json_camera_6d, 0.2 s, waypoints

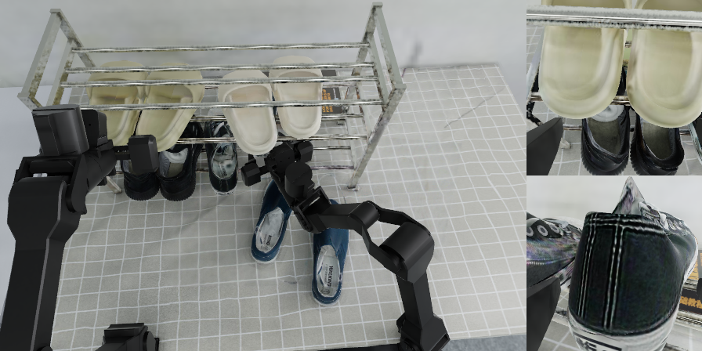R 5 -85 899, -43 -77 48, 90 -38 21, 86. L -278 -58 662, -4 -37 93, 100 -6 2, 86. Camera 864, 0 -47 -88
{"right": {"position": [0.005, -0.085, 0.899], "rotation": [-0.024, -0.522, -0.853, 0.903, -0.378, 0.206], "gripper": 0.086}, "left": {"position": [-0.278, -0.058, 0.662], "rotation": [-0.047, -0.928, -0.369, 0.998, -0.058, 0.020], "gripper": 0.086}}

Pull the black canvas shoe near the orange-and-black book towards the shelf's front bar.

{"right": {"position": [0.003, -0.087, 0.902], "rotation": [-0.025, -0.521, -0.853, 0.904, -0.377, 0.203], "gripper": 0.086}, "left": {"position": [-0.278, -0.058, 0.662], "rotation": [-0.046, -0.927, -0.371, 0.998, -0.057, 0.019], "gripper": 0.086}}
